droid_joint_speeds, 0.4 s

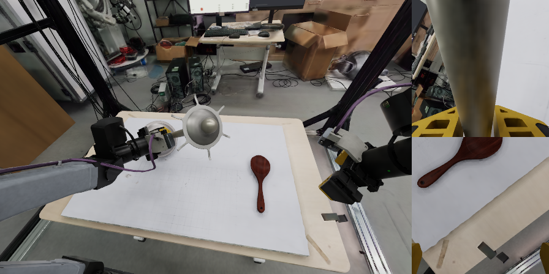R joints 4 82 73 -63 -18 -46, 298 -240 177, 26 33 -91, 80 -61 1, 93. L joints -1 84 37 22 32 64, 399 219 156, 77 -53 -35, -58 -37 -73, 19. Camera 54 6 555, 65 16 -74, 16 -98 -8

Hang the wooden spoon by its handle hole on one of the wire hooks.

[0.20, 0.32, 0.09, 0.02, -0.10, -0.51, 0.00, -0.21, -0.09, -0.04, 0.02, -0.30, -0.77, 1.00]
